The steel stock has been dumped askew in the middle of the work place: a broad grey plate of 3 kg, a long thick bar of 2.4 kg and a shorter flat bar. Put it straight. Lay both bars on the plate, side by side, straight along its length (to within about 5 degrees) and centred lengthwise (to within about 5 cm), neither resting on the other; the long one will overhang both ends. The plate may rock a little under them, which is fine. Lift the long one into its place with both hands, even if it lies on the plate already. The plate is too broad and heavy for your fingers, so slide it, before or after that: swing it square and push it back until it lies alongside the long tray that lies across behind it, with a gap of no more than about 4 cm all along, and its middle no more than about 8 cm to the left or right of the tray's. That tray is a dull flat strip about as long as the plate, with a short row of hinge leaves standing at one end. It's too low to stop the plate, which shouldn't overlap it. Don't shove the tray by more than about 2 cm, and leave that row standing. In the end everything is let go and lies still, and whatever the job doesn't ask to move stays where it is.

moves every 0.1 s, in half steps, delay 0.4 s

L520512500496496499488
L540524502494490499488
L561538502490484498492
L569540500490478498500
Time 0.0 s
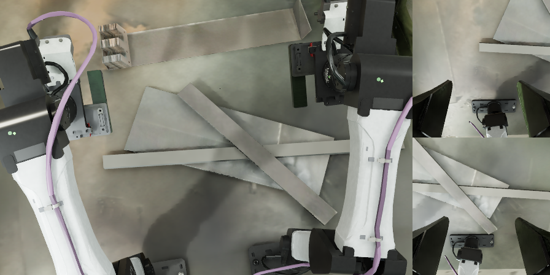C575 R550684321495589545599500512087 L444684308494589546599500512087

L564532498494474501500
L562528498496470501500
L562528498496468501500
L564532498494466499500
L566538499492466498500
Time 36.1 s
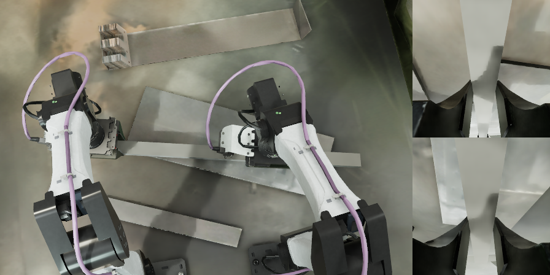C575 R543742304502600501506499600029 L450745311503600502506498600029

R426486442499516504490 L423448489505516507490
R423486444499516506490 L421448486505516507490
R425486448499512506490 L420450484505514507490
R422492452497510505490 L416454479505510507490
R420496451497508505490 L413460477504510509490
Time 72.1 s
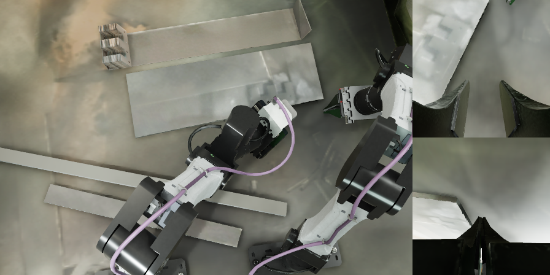C575 R573749335479596516509518402000 L539745324569551551558502418043

R515462424476484479505 L451456441499538514500
R511468423475486481505 L460452453504534511500
R516466422478486479505 L460446457506536511500
R517466424478484477505 L458444457505538513500
R515470425478484479505 L464446464508534510500
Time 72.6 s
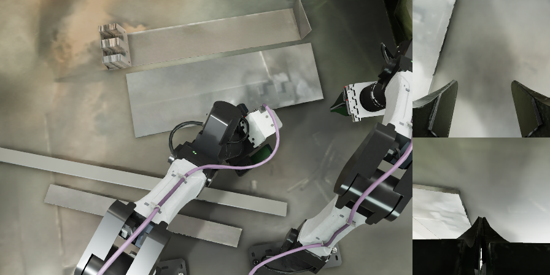C575 R576744334485598515514517402000 L526747313565568535547500412072

R517468426478482477505 L459448461508534512500
R517468426478482475505 L452454454505536513500
R514470427478484479505 L460454464508532510500
R516468428480482478505 L454454462510534512500
R521468427480482476505 L449456459509536516500
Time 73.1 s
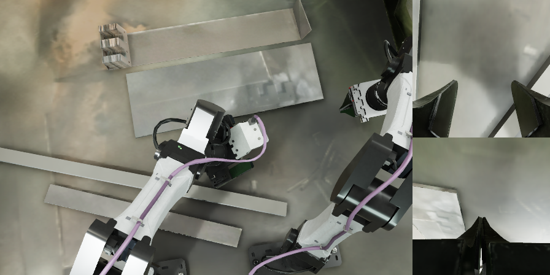C575 R580739332496599515521516404000 L513746305557580520535498406072

R516472428480484478505 L455458469511532515500
R518472428480484476505 L447462467511532516500
R523474427481482474505 L440466464512532521500
R520480429480484478505 L447466471513528519500
R522480429482484476505 L441468468512530521500
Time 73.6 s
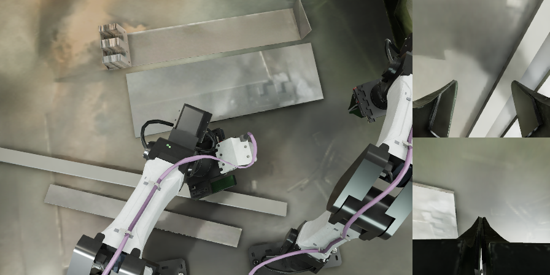C575 R583735330507598517531514406000 L502745296547588506521496402072

R525484427483484474505 L434472462512532523500
R522488429482486476505 L441474468512528521500
R526490430485486475505 L436478461512530523500
R530490433485484473505 L430488451509532526500
R527494434484486476505 L436492453507528524500
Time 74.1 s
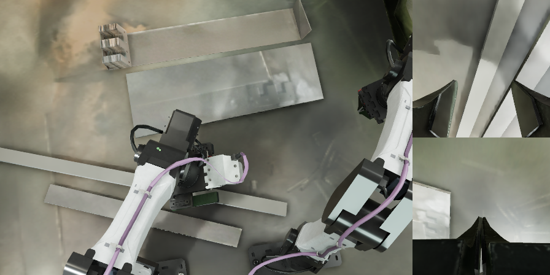C575 R586730328516597520539512409000 L492744289535593499509496401072

R529492438484488476505 L436498453507528524500
R531492439486490479505 L439502457507528524500
R531496437484494480505 L441504458508526522500
R527500436483496484505 L453502468507522518500
R525502438482498486505 L466506477508520512500
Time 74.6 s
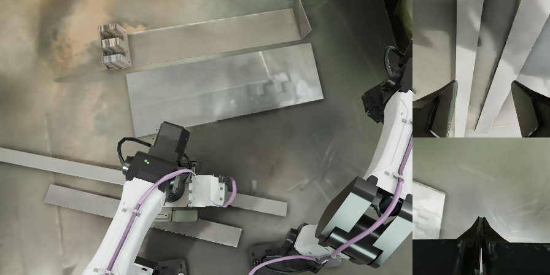C575 R589725326525593525550510414000 L479742282518598498495498400072

R522504439482500488505 L473512482508518510500
R520502439482500490505 L479516484507516507500
R518502440482502490505 L484514491509514504500
R518500440483502493505 L488512498512512502500
R516500442483502493505 L489510502514510501500
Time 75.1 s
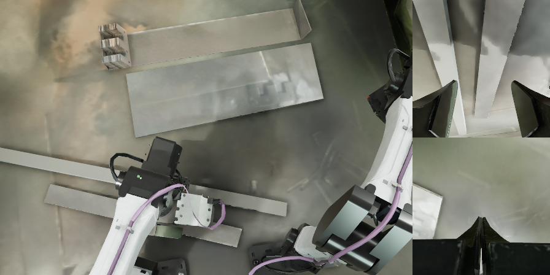C575 R592722325530591528554508416000 L470744276505600496485497401072

R516498442483502493505 L493510507516510501500
R513496445483502493505 L494510509516510501500
R513496445485502493505 L496508511515510499500
R511496447485502493505 L500502512515510497500
R511496447485502493505 L503498515515508497500
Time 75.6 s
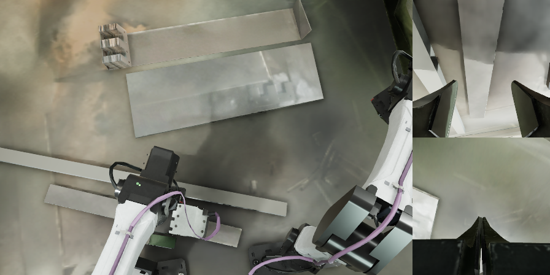C575 R594722324531591528555507417000 L467747272500600493482493402072

R508496449485502493505 L504498513515508497500
R508496449485502493505 L504498513515508497500
R505500452485502495505 L504498511513508495500
R500508459484502499505 L504498509511506496500
R494516470485502501505 L505500507507504497500
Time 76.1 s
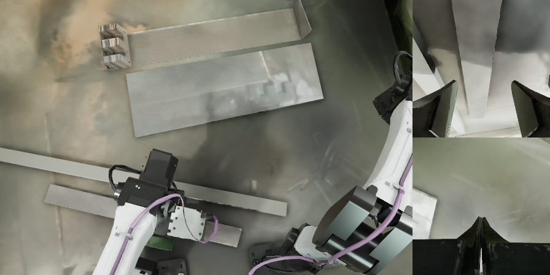C575 R595722324531591528555507417000 L465749272498600494481494402072

R494518480489500504505 L501502504
R494514489493500503505
R496506497498500502505
R500504502500500500505
R499502504502500500505
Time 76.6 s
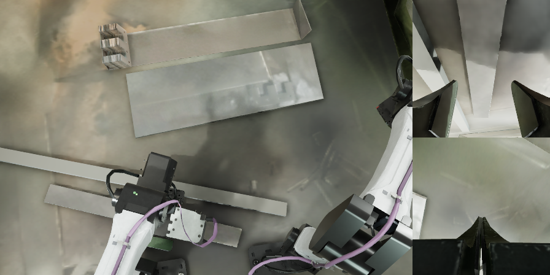C575 R596720318535591523555501416000 L465749273500600500478499402072

R499502504502500500505
R499500504502500500505
R501498506502500500505
R501498506502500500505
R501498506502500500505
R501498506502500500505
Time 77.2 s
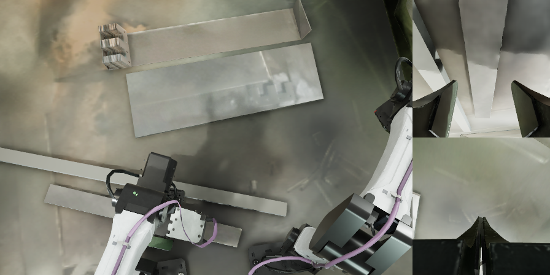C575 R596722317534592521555499416000 L466749273500600500477500403072

R501498506502500500505
R501498506502500500505
R501498506502500500505
R501498506502500500505
R501498504502500500505
R501498504502500500505
R501498504502500500505
R501498504502500500505 L495512503
R501498504502500500505 L491520504
R501498504502500500505 L491522506
R501498504502500498505 L496522509
R501498504502500498505 L500522510
R501498504502500498505 L500522508
R501498504502500498505 L501516506
R502498502500500498505 L503516507
R502498502500500500505 L503518507
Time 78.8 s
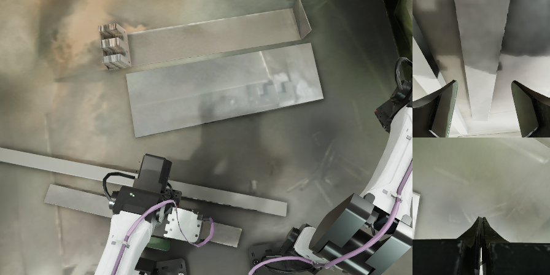C575 R596722317534592521555499416000 L464752273500600501479501402072

R502498502500500500505 L501516506
R502500502500500500505 L501512506
R500502500500500500505 L503512507
R500502500500500500505 L501510504
R500502500500500500505 L502508502
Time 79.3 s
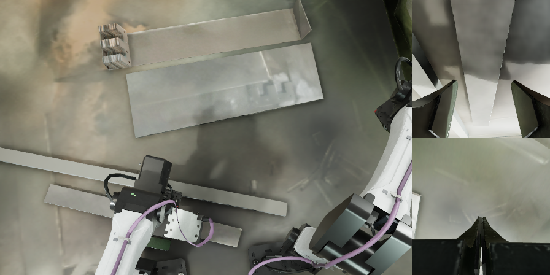C575 R596722317534592521555499416000 L464755273500600500479500402072

R498502500500500500505 L502506502
R498502498500500500505 L502506502
R498502498500500502505 L502504502
R498502498500500502505 L502506502
R498502498500500500505 L502506502
